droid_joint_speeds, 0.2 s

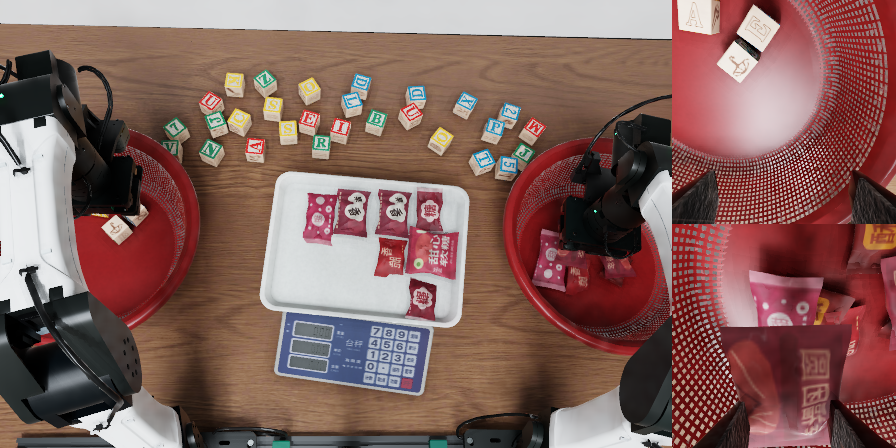R joints -13 99 75 -67 0 -4, 296 -323 114, -1 0 -100, -17 -98 1, 37. L joints 16 104 98 -84 0 16, 320 343 185, 0 0 -100, 0 -100 0, 63. Camera 27 70 913, 35 -4 -94, -1 -100 4

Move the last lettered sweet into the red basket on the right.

[-0.01, 0.21, -0.56, 0.76, -0.03, -0.02, 0.69, 0.00, 0.00, 0.00, 0.00, 0.00, 0.00, 0.38]
